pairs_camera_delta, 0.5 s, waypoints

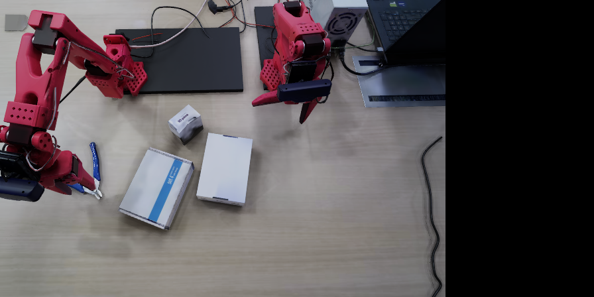R -271 76 461, -7 59 80, -96 18 -21, 35. L 154 -61 529, 6 71 70, 98 -18 9, 115. Camera 511, 1 -34 -94

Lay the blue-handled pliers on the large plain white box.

R: position x=+9 y=-33 z=+46 rotation rx=-1.1 ry=+0.8 rz=+0.7 grip=-3 | L: position x=+0 y=+0 z=+0
